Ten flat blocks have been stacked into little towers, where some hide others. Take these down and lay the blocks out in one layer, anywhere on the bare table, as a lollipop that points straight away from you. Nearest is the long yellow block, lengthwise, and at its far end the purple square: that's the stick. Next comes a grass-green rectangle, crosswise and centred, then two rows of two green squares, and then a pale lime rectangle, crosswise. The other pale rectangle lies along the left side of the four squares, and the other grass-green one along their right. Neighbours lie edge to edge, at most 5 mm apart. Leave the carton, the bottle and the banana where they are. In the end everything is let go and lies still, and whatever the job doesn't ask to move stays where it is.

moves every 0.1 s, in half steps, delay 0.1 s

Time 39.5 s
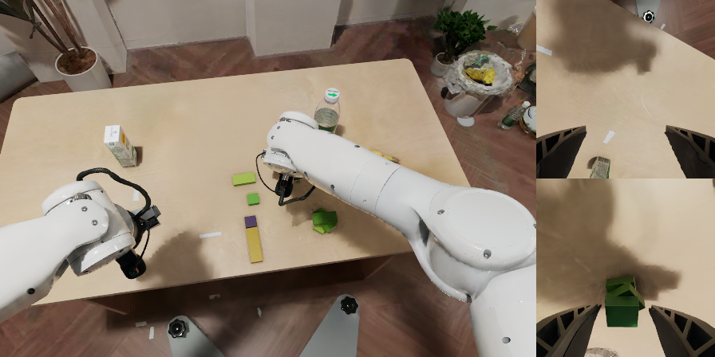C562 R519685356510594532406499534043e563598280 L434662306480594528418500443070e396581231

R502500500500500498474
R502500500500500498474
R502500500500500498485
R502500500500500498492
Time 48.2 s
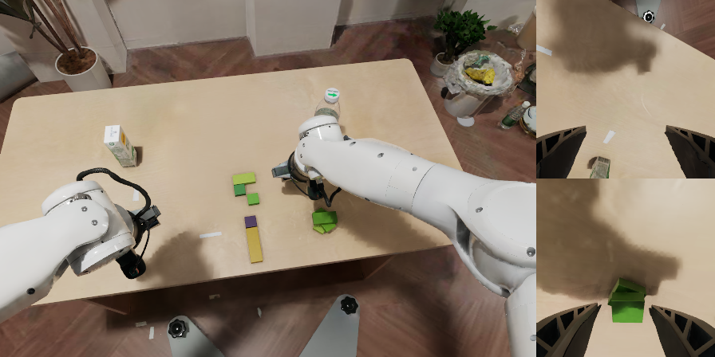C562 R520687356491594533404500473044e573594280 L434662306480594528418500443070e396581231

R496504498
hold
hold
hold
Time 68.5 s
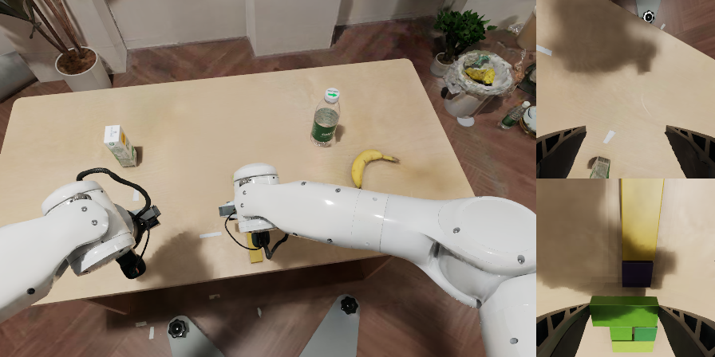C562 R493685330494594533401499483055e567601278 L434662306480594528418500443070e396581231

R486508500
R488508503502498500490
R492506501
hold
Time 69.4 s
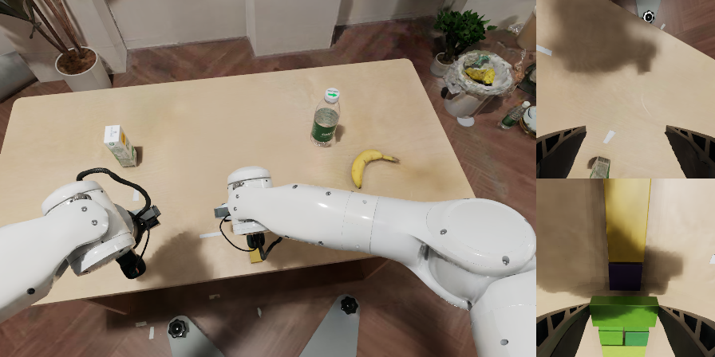C562 R491687330493594534402499482055e564602278 L434662306480594528418500443070e396581231

R500516500
R500514500
R500512500
R500506500
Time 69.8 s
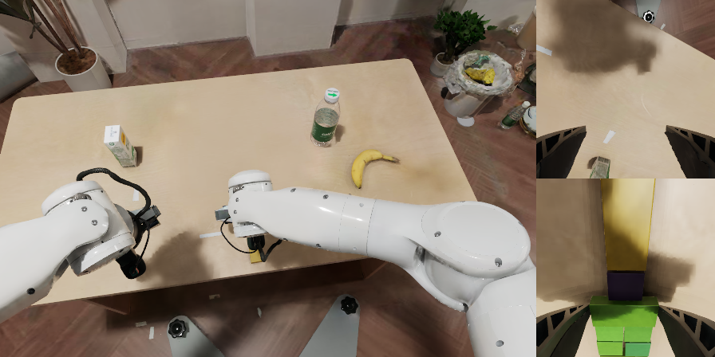C562 R491690330493594534402499482055e564603278 L434662306480594528418500443070e396581231

hold
hold
hold
R500500500500500500514
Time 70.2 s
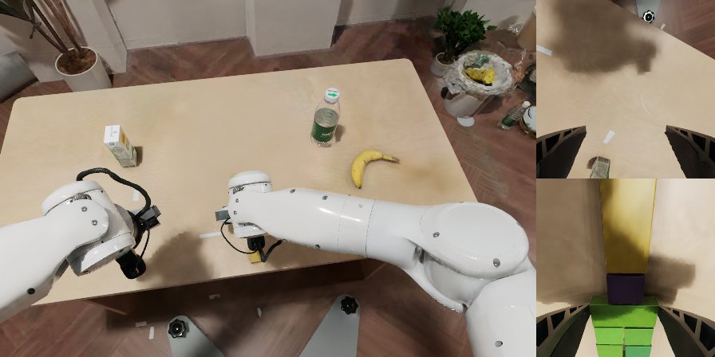C562 R491691330493594534402499482055e564604278 L434662306480594528418500443070e396581231

R500500500500500500511
R500500500500500500507
R500498500
R500486500
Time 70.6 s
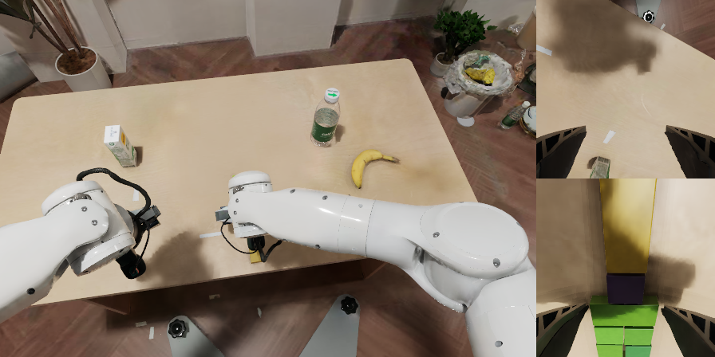C562 R491691330493594534402499482065e564603278 L434662306480594528418500443070e396581231

R500476502
R528458499500490500500
R559448495500480500500
R579458499500480500500
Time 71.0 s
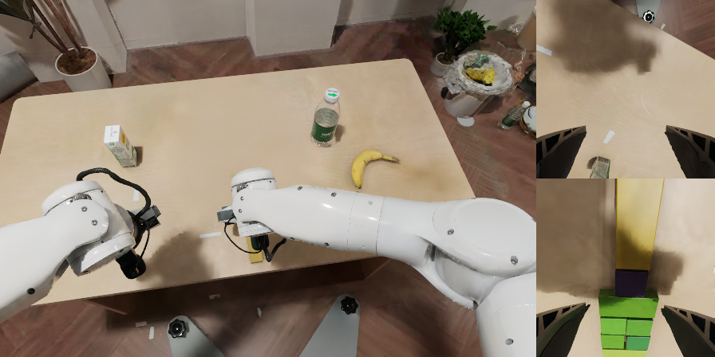C562 R494686329492594533403500477065e569601278 L434662306480594528418500443070e396581231

R579476497502484500500
R567488496502488498500
R567492494500488498500
R571492494500486500500
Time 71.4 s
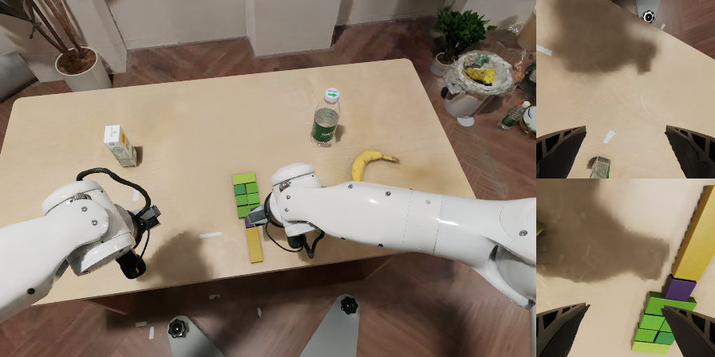C562 R507681327488594532406500465065e584596276 L434662306480594528418500443070e396581231

R567494496500490500500
R567496494500490500500
R563498493500488500500
R563500495500490498500e550498467
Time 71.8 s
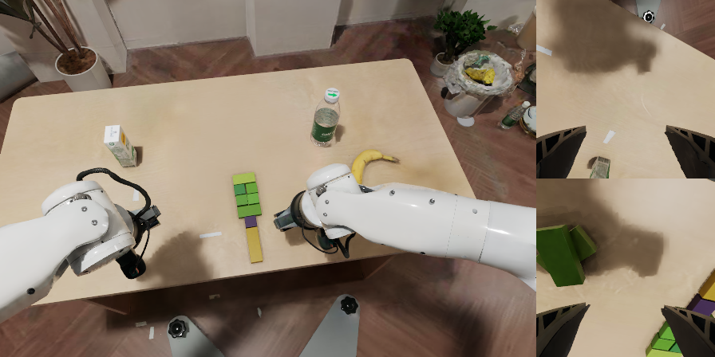C562 R522681326484594531410499456065e596593270 L434662306480594528418500443070e396581231

R541498497500494500500e533502478
R531504493500494502500
R529504495500492500500
R531506493498494498500
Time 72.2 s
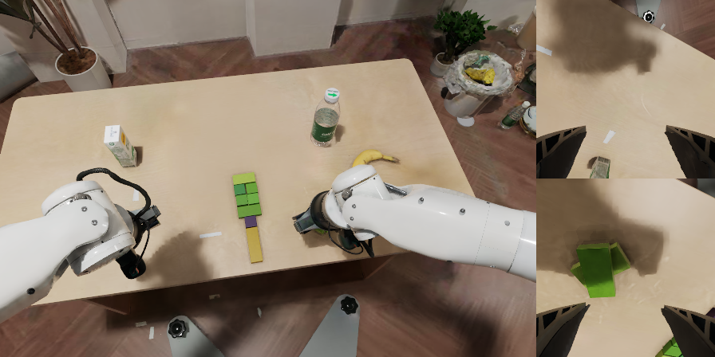C562 R528681325482594530413500451065e602592266 L434662306480594528418500443070e396581231

R523504497498494500500
R518502498500494500500
R518502500
R518502498500496500500
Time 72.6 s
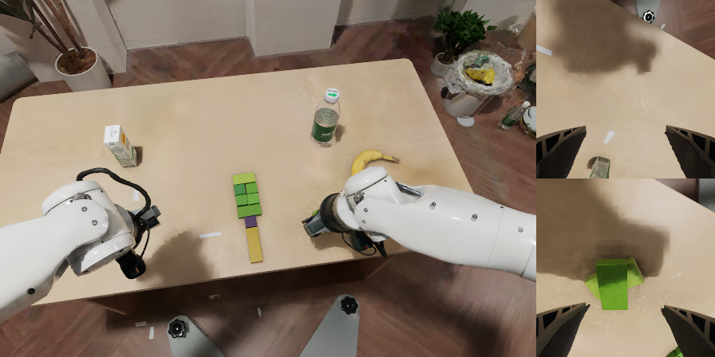C562 R532682324481594529415500447065e605592264 L434662306480594528418500443070e396581231

R516502498500494500500
R516500500
R510498501
R504498500
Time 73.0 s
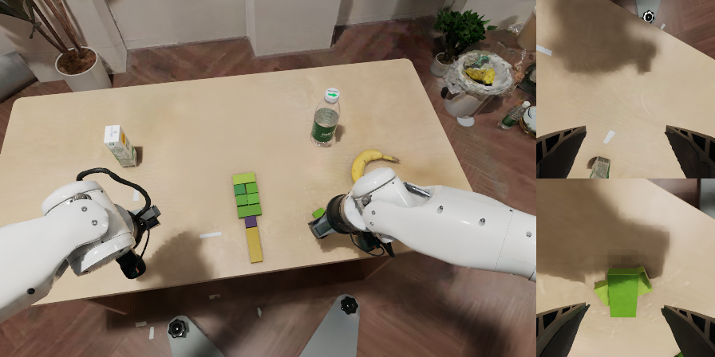C562 R535683324481594529416500445065e607591263 L434662306480594528418500443070e396581231

hold
hold
R500506500500498500480
R500512500500498500480
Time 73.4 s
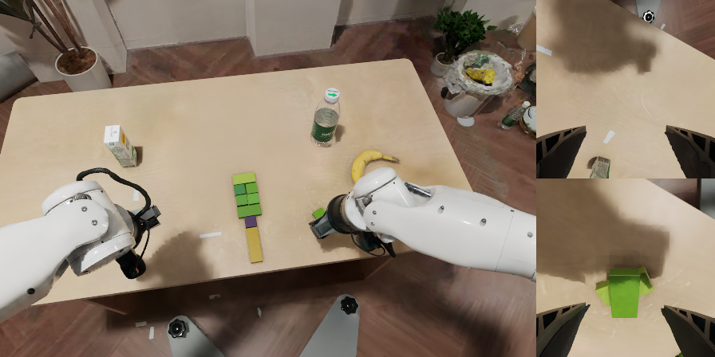C562 R535683324480594529417500444057e607591262 L434662306480594528418500443070e396581231

R502516498500500500488
R500516498
R500518498
R498518498
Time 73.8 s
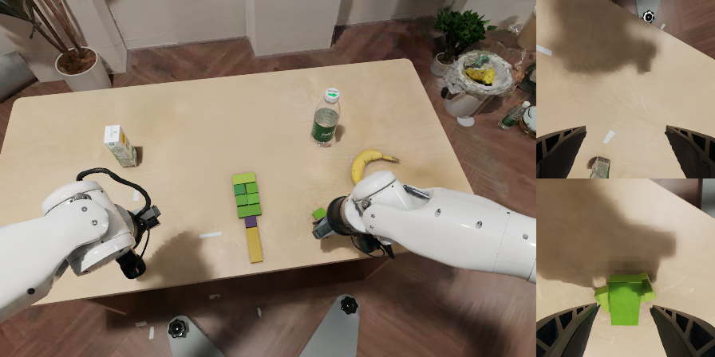C562 R535686324480594529417500444045e607592263 L434662306480594528418500443070e396581231

R500514498
R500506498
hold
hold
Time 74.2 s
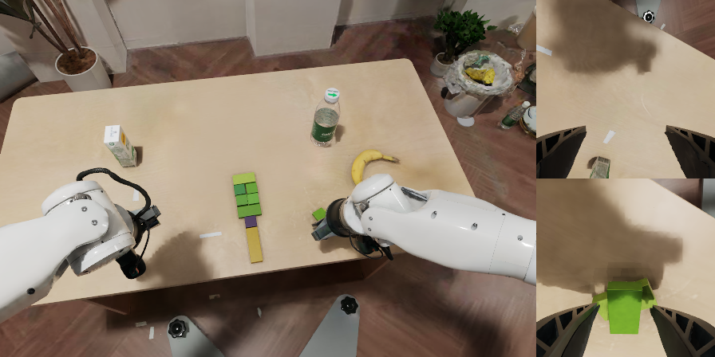C562 R535688324480594529417500444045e606593263 L434662306480594528418500443070e396581231

hold
R500502500500502500473
R500502500500502500473
R498500498500500500484
R498500500500500500492
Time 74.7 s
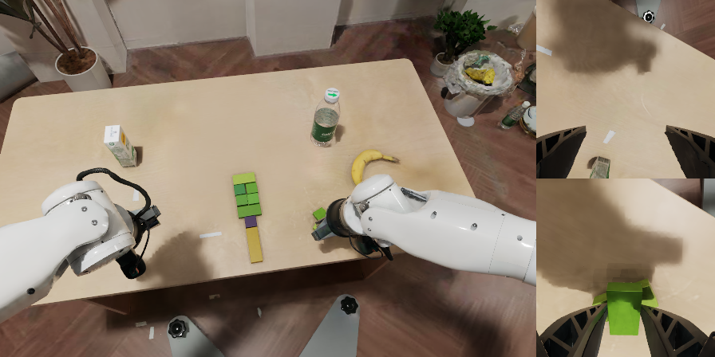C562 R535688324481594529417500445027e606593263 L434662306480594528418500443070e396581231

R498500500500500500492
R500500500500500500492
R500490500
R500482500
R476472517500510500490
R452468533500520500490
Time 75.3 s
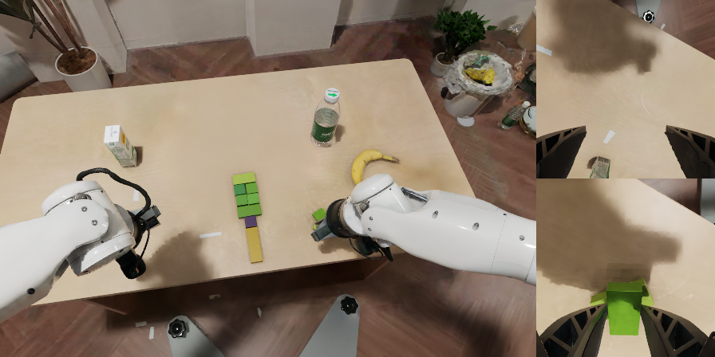C562 R535686324482594528415500448026e604593264 L434662306480594528418500443070e396581231

R440470533502518500490
R438480535502514500490
R435488537502514500490
R433490539502516500490
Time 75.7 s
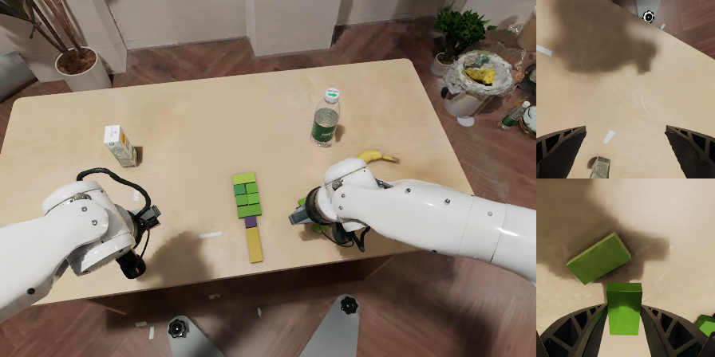C562 R523682331486594531409500459026e595595271 L434662306480594528418500443070e396581231

R431496536502516500490
R432502535502514502490
R438504529500512502490
R460502520500508500490
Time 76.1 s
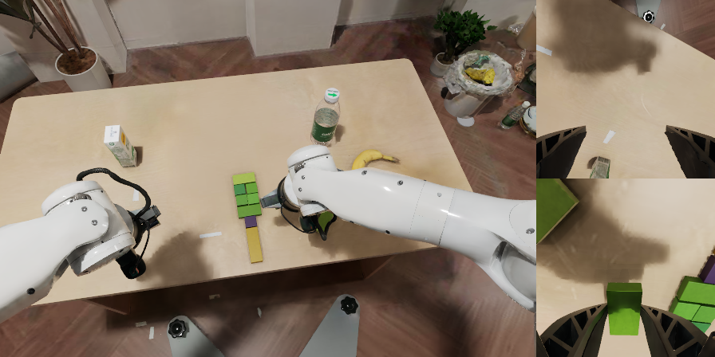C562 R512682337489594532405500469026e584597276 L434662306480594528418500443070e396581231

R466506516500510500490
R472512517500512500490
R472512513500508500490
R477510509500506500490
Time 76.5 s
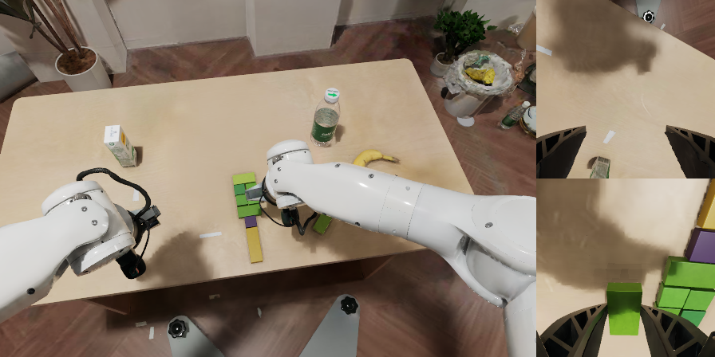C562 R505684341492594533403500476026e574599278 L434662306480594528418500443070e396581231

R481506510500506500490
R485506508500506500490
R487504509502506500490
R487506507502506500490
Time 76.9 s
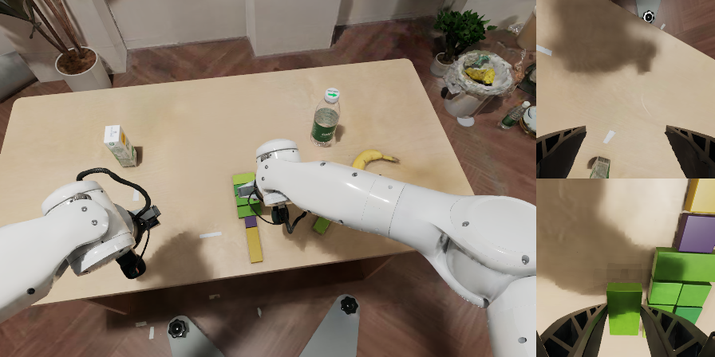C562 R502685342493594533402500479026e569600278 L434662306480594528418500443070e396581231

R487506507
R489504505500504500490
R494500503
hold
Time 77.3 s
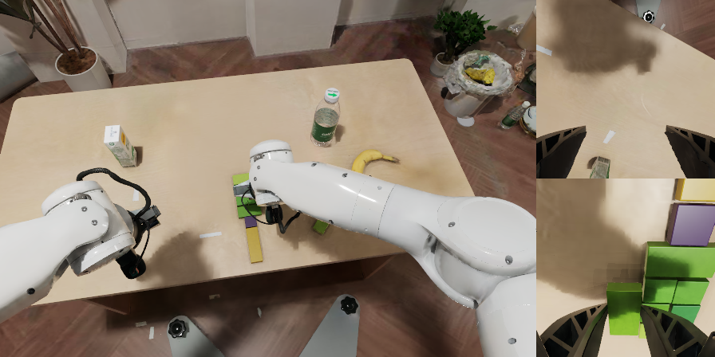C562 R500686343494594534402500482026e566601278 L434662306480594528418500443070e396581231

hold
hold
R500504502
R500512500
R500516498
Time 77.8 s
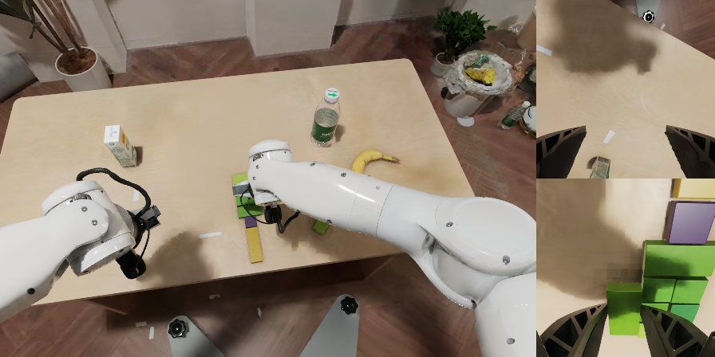C562 R500687343494594534401500483026e566602278 L434662306480594528418500443070e396581231

R502512498
R502506500
hold
hold
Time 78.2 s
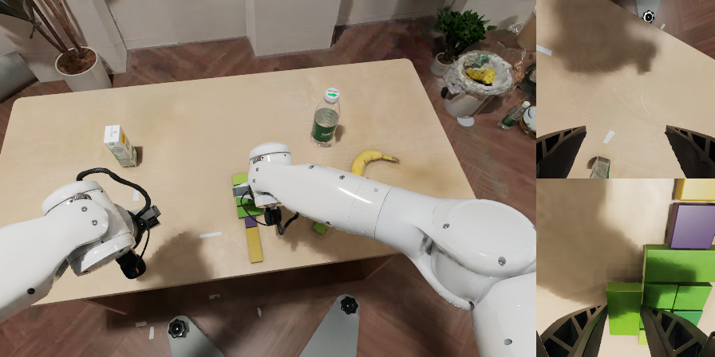C562 R500688343494594534401500483026e566602278 L434662306480594528418500443070e396581231

hold
R502502500500500500519
R500500500500500500519
R502500500500500500513
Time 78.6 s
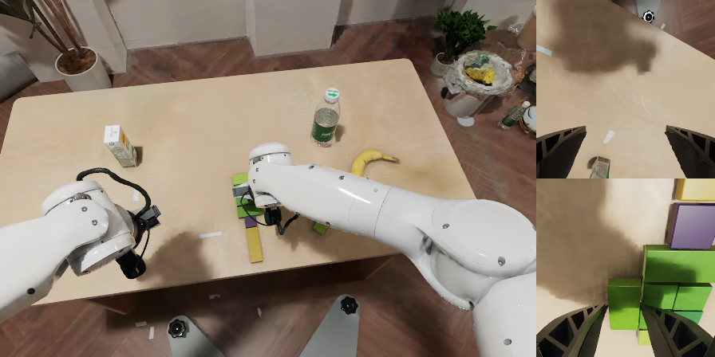C562 R500689343494594534401500483042e566602278 L434662306480594528418500443070e396581231

hold
R500488500
R500476500
R519464490500516500500
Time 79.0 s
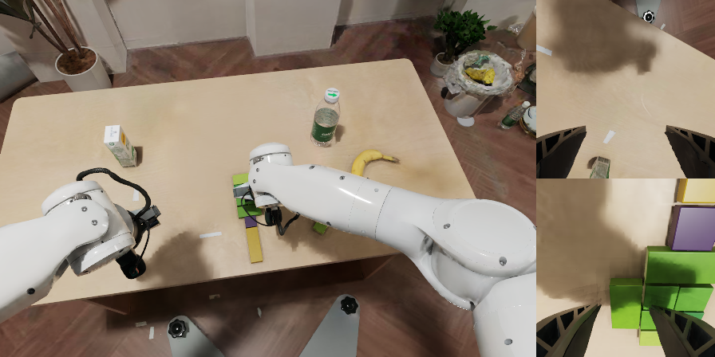C562 R500688343494594534401500483044e567602278 L434662306480594528418500443070e396581231

R538460480500532500500
R552472472500534502500
R558484468500532502500
R552494472500524502500
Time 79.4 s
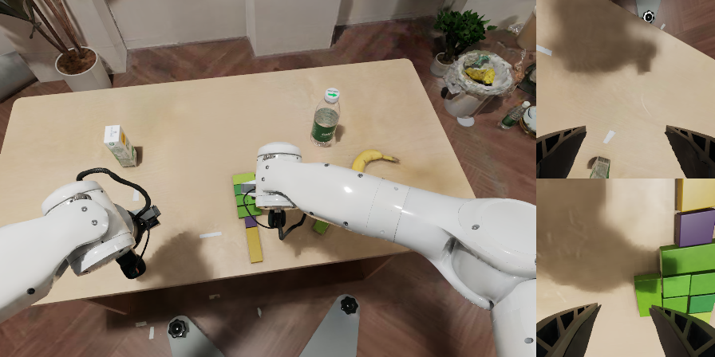C562 R508682339502594535400500504044e573601277 L434662306480594528418500443070e396581231

R550498469500522502500
R560498465498528500500
R556500466498526500500
R550502471500524502500
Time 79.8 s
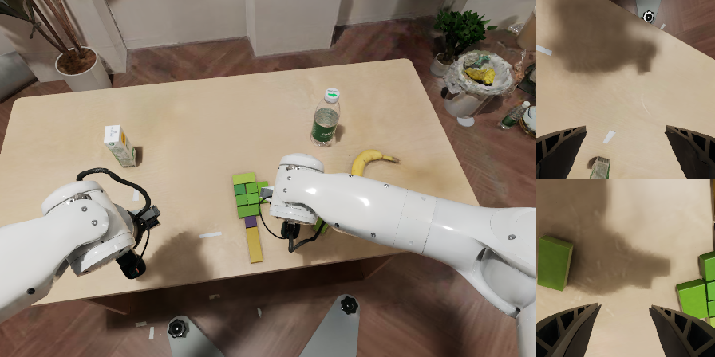C562 R520681332508594534403500522044e582602275 L434662306480594528418500443070e396581231

R548506471500522502500
R543506475498520500500
R533504480498516500500e519484496
R524506485500514502500e512482501
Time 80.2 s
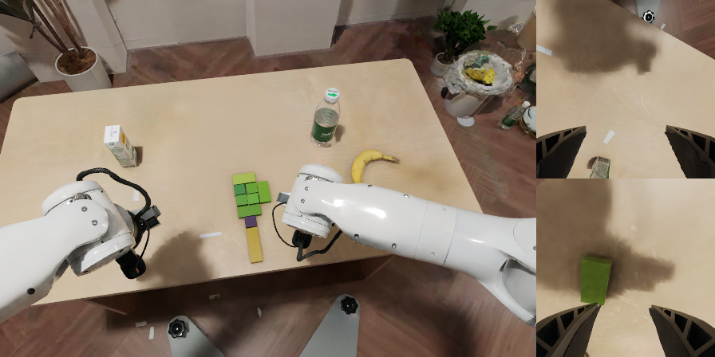C562 R529683326513594531408500538044e588602272 L434662306480594528418500443070e396581231

R521506492502512500500
R517506494500512500500
R513506491498510500500
R513508491498510500500
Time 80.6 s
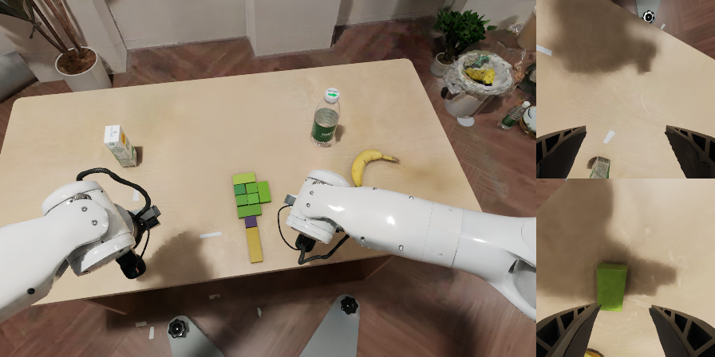C562 R532684325515594531411500545044e590600272 L434662306480594528418500443070e396581231

R511508493500510500500e500488504
R511508491500510500500e499484506
R510500499502506500500
hold
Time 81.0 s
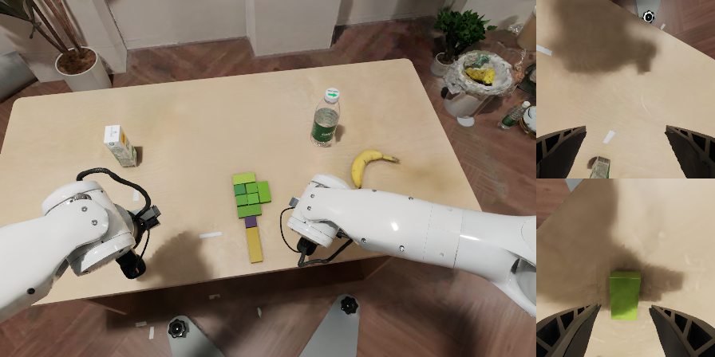C562 R535686324517594529414500551044e590599272 L434662306480594528418500443070e396581231

hold
hold
hold
R500506500
R500514502500502500500
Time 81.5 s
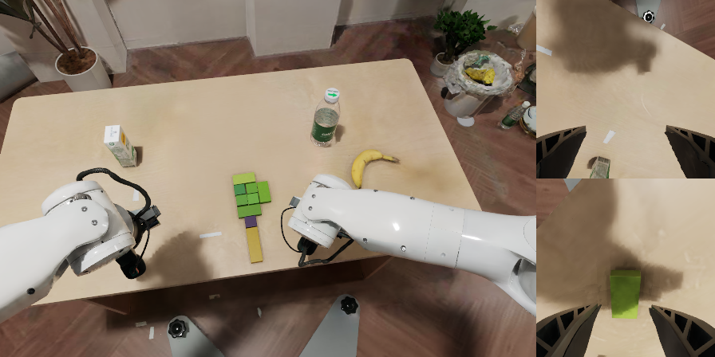C562 R535686324517594530414499551044e590599272 L434662306480594528418500443070e396581231

R502518500
R500518498
R500518500e489496507
R500518500e489494507
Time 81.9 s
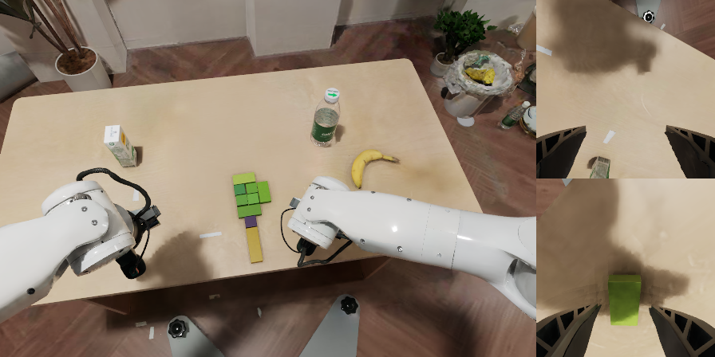C562 R535690323517594529415499552044e589600272 L434662306480594528418500443070e396581231

R500508502
hold
hold
hold
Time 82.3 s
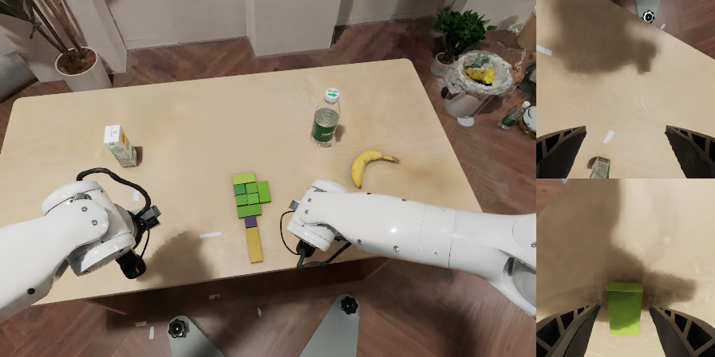C562 R535691324517594530415499552044e588599273 L434662306480594528418500443070e396581231

hold
R500502500500500500474
R500500500500500500474
R500500500500500500485
R500500500500500500492
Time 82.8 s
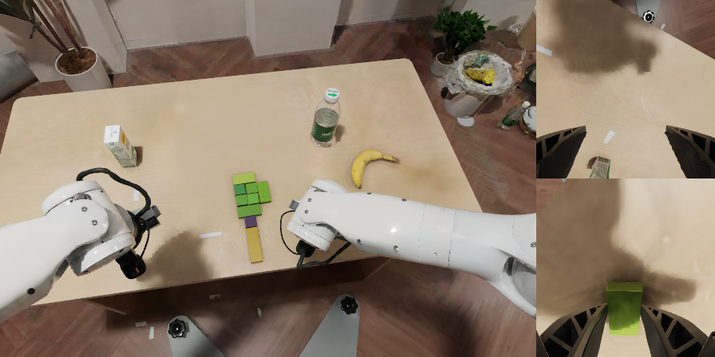C562 R535691324517594530415499552026e588599273 L434662306480594528418500443070e396581231

R500500500500500500492
R500500500500500500492
R500492500
R500482500
R475470509500486500490
R448464518500474500490
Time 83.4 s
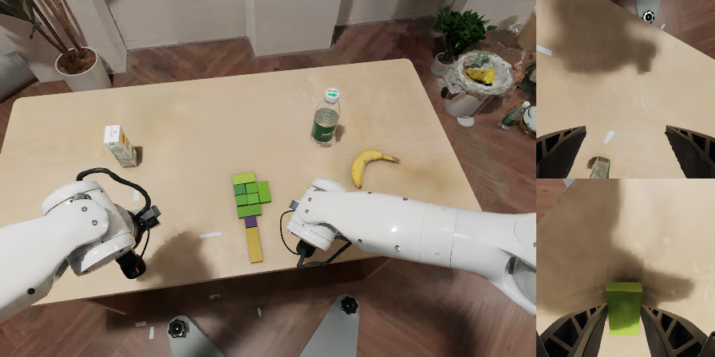C562 R534688324517594529413500549026e587598274 L434662306480594528418500443070e396581231

R452472517502478500490
R450482518502482500490
R437488521500480500490e458486519
R427486522500478500490e449486520
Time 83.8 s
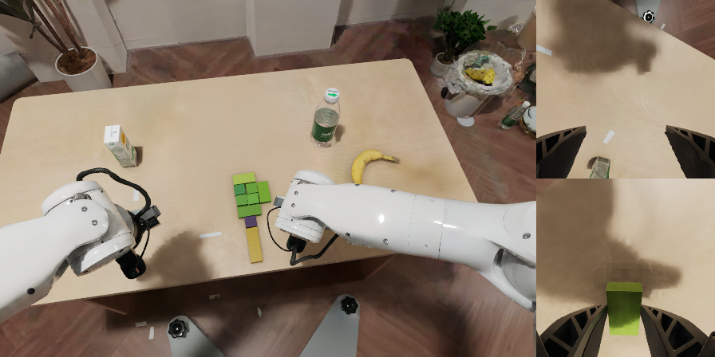C562 R524685326513594531407500537026e583596276 L434662306480594528418500443070e396581231

R429488524502478500490
R427492522502478500490
R429494520502480500490
R429496522502480500490
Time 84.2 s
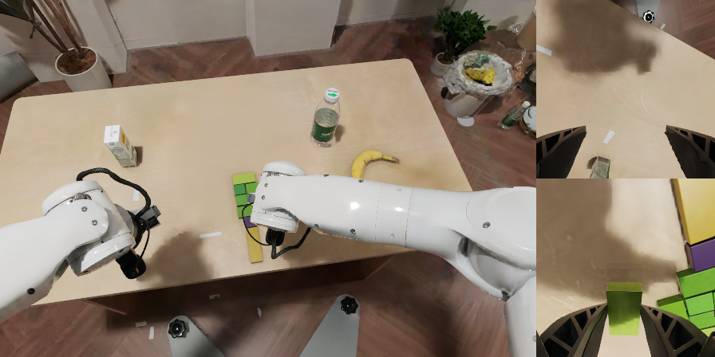C562 R508683331507594533402500520026e571595279 L434662306480594528418500443070e396581231

R429498522500478500490
R429498520500480500490
R429500522502480500490
R433502521502480500490
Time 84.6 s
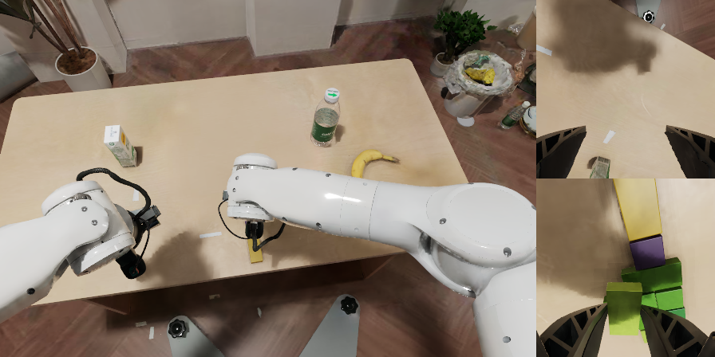C562 R494683335502594534400500506026e560596280 L434662306480594528418500443070e396581231

R444504516500482500490
R456504511500486500490
R467506508500486500490
R473510505500486500490
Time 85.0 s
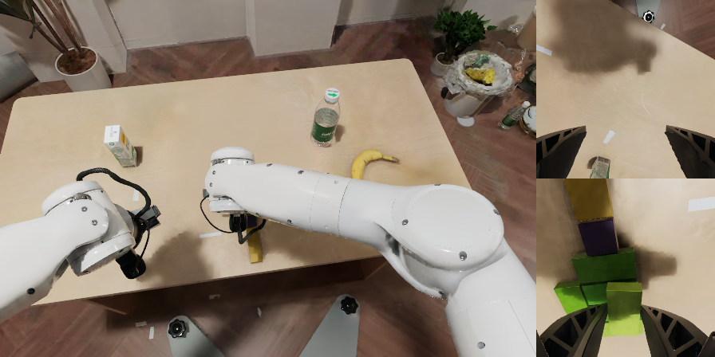C562 R485684338497594534400499494026e552596280 L434662306480594528418500443070e396581231

R479510506500490498490
R484508502500492498490
R484506502500492500490
R486506502500492500490
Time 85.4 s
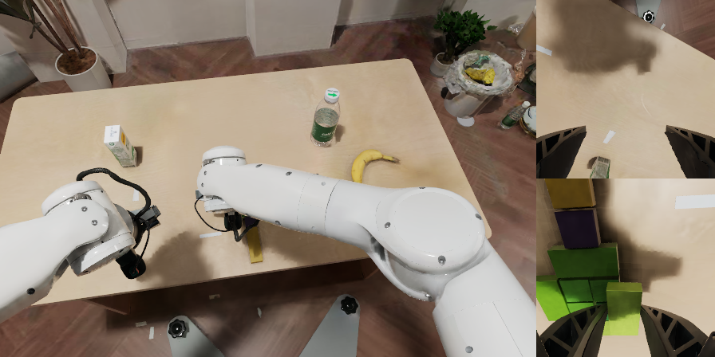C562 R481685339496594534401500488026e548597279 L434662306480594528418500443070e396581231

R488506503500492500490
R488508503500492500490
R492506503
R496504500
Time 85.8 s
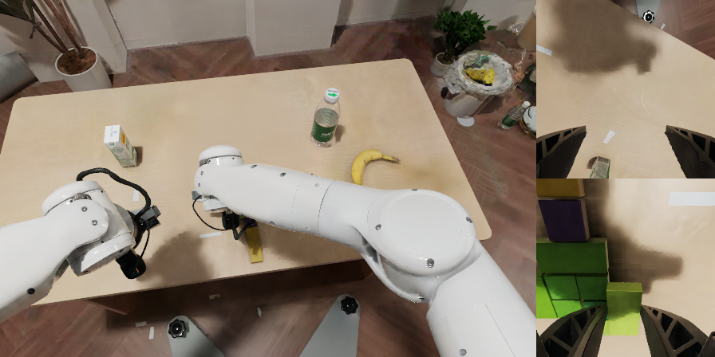C562 R479686340494594534401499483026e546597279 L434662306480594528418500443070e396581231

hold
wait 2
R500508500
R500514500
R500516500
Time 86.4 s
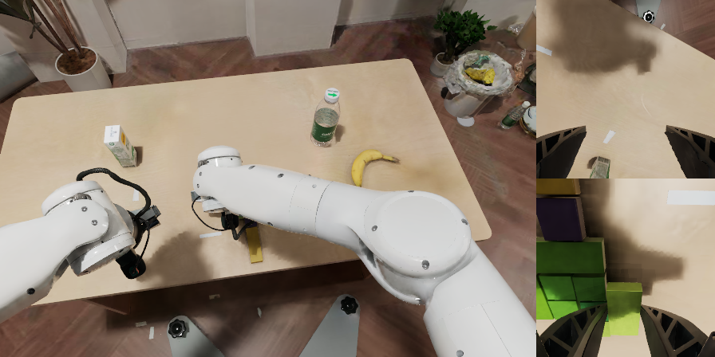C562 R478687340494594534401499483026e545598279 L434662306480594528418500443070e396581231

R500512498
R500506498
hold
hold
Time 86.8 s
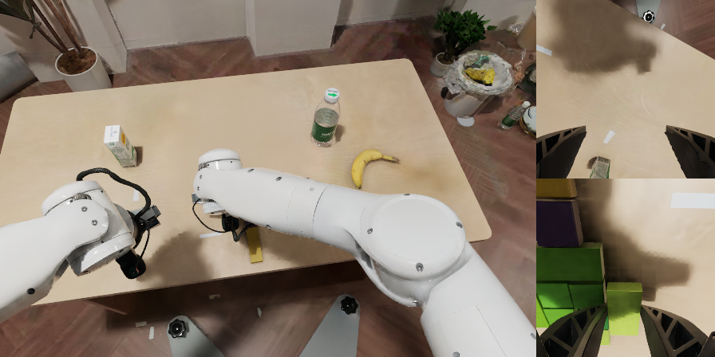C562 R478689340494594534401499483026e544598278 L434662306480594528418500443070e396581231

hold
R500500500500500500540
R500500500500500500540
R500500500500500500540
R500500500500500500522
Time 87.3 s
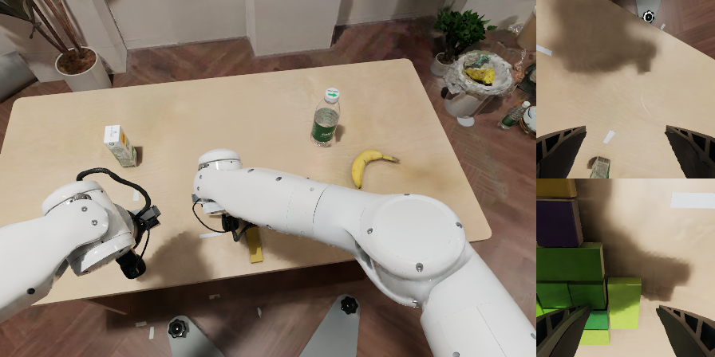C562 R478689340494594534401499483062e544598278 L434662306480594528418500443070e396581231

R500488500500500500509
R500476500
R504432500
R510398501
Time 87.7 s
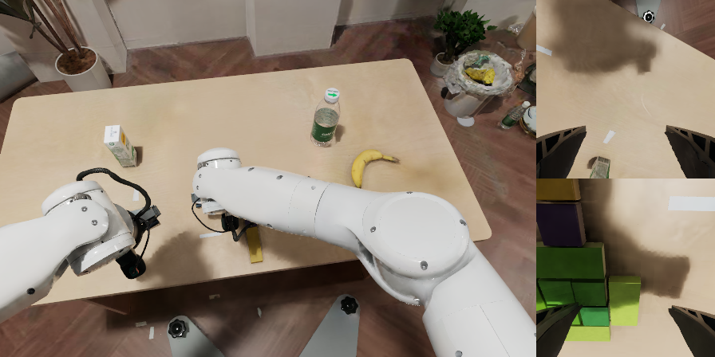C562 R479684338495594533402500483077e548595279 L434662306480594528418500443070e396581231

R529386495
R546396485
R548440483
R540476488
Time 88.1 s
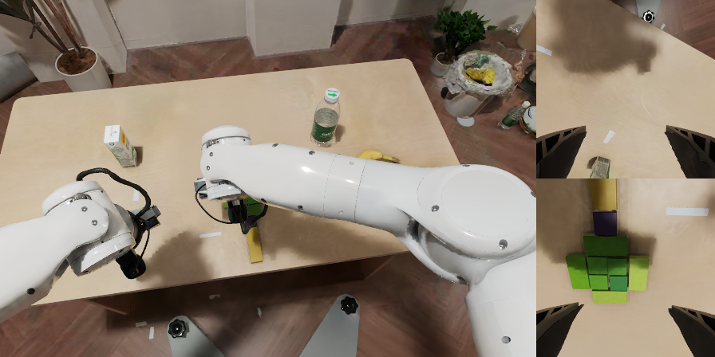C562 R486666335494594534402500483078e559587282 L434662306480594528418500443070e396581231

R532498487
R527498491
R523498495
R519498496
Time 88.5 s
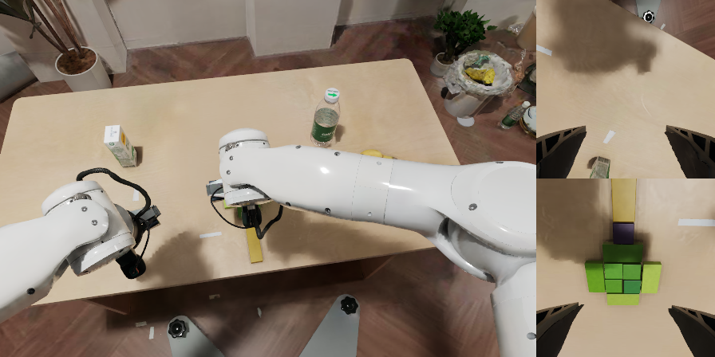C562 R491666333493594533402499483078e566586282 L434662306480594528418500443070e396581231

R517498496
R515498496
R517498496e517508496
R514498498e514508498
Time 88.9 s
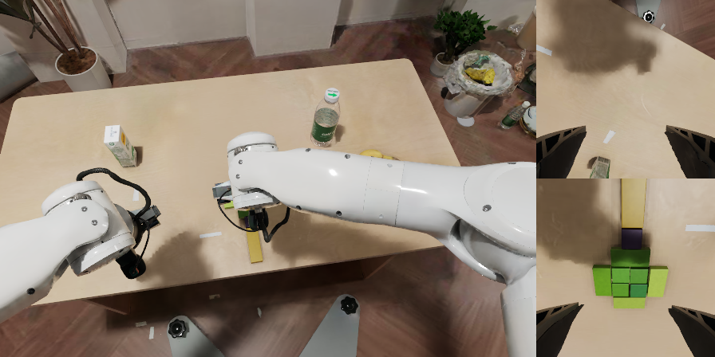C562 R493667332494594534402500483078e568586282 L434662306480594528418500443070e396581231

R506500497
hold
hold
hold
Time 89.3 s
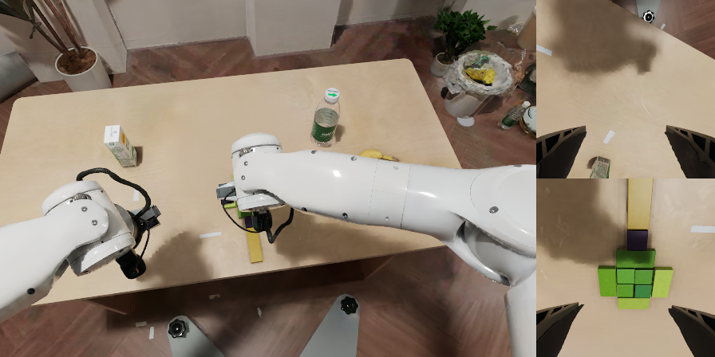C562 R494667332494594534401500483078e570587281 L434662306480594528418500443070e396581231

hold
hold
hold
hold
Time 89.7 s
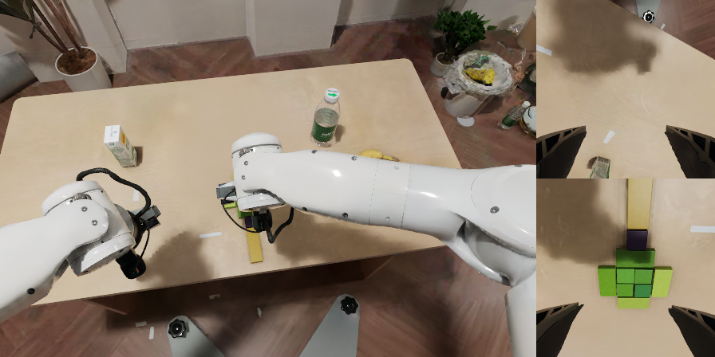C562 R494666332494594534401500483078e570587281 L434662306480594528418500443070e396581231

hold
hold
hold
hold
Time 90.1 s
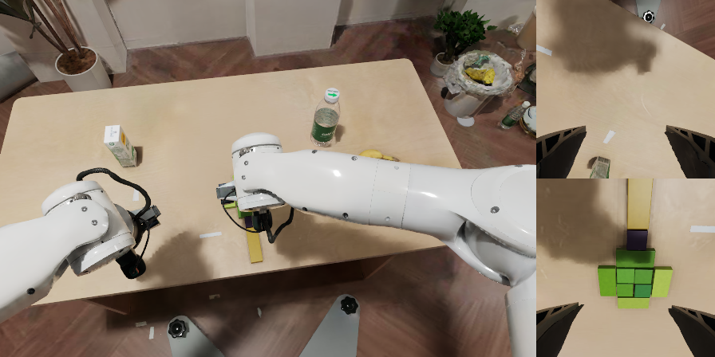C562 R494666332494594534401500483078e570587281 L434662306480594528418500443070e396581231

hold
hold
hold
